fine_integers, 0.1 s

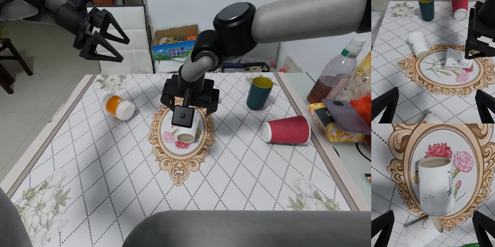R 435 53 120, 20 2 -98, 18 98 5, 89. L 521 226 253, 7 -79 -61, -100 -4 -6, 89. Base. Camera 62 61 452, 70 1 -72, 1 -100 0
43537,5254,12020,2790,29316,507,8934,52087,22617,25262,17000,-16826,9015,8924,0,0,0

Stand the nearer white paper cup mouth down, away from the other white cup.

43665,5693,11581,2399,29167,339,8934,52095,22628,25255,17018,-16827,9000,8924,-1,3,0
